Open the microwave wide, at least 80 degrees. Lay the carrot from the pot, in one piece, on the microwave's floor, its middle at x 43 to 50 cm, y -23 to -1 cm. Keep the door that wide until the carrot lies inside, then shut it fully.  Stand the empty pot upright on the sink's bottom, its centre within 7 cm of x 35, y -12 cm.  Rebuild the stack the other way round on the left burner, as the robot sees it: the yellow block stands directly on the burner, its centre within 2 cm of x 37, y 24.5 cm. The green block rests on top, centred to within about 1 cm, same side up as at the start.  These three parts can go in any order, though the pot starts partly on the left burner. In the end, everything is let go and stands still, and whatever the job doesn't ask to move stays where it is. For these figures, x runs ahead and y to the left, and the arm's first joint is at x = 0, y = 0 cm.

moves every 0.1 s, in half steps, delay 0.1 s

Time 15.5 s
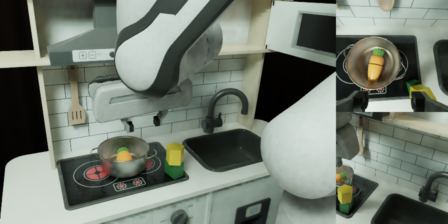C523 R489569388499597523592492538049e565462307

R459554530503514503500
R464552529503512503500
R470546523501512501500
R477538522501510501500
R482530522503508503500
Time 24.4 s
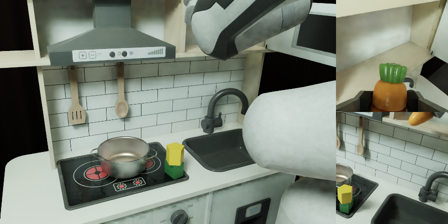C523 R538523424513561578598506480037e549484273

R552522564517524484500
R542524576513518488500
R528522567507512490500
R519524573503510494500
R515526574500508497500
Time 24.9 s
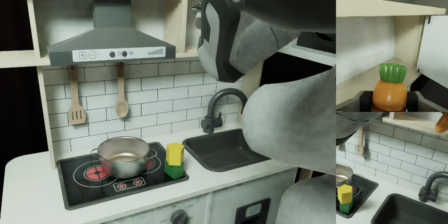C523 R547523434528548583594502467037e526481285

R507524560
R505528555
R503530550
R502530540
R502532537
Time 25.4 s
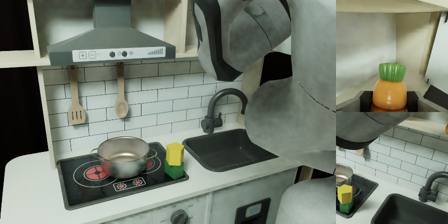C523 R548525444530546583594502465036e518477298

R502534534
R502534531
R502532526
R503534524
R502534523
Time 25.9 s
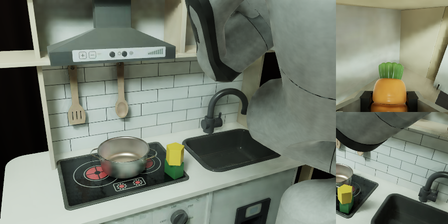C523 R547526448531546584594502465036e515476305

R503534524
R503536524
R504534519
R504532513
R505530509494500500514
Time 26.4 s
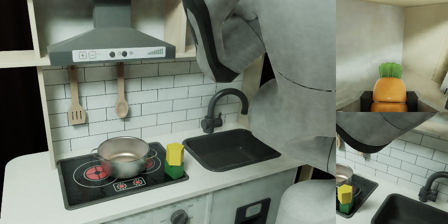C523 R547527451531545584594501465036e513475309

R504530507496500498514
R505528506496500498510
R505526506
R507522504
R506514503
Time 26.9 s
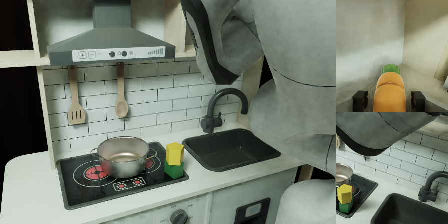C523 R547530452531546583594501465050e512475311

R501506501
hold
hold
hold
hold
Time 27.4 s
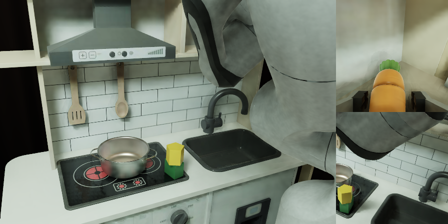C523 R548531452531547583594500465050e512475312

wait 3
R495494474
R490486452
R500482424497498500500
R512480398494498500500
R526478388
R533474381490494498495
